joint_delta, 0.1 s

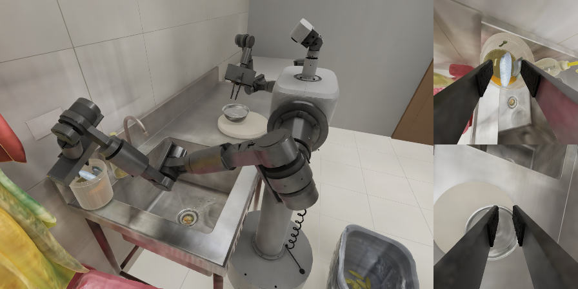R joints 164 -58 -95 -104 95 145 -37, 377 -367 556, 15 35 -93, 96 18 22, 20. L joints -148 -98 70 -96 -3 119 0, 675 444 547, 57 -30 -77, 3 -92 38, 42. Camera 9 804 1052, 31 -76 -56, -93 -38 0

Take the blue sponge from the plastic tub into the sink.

R500500500500500500500499 L528501528557489439491499
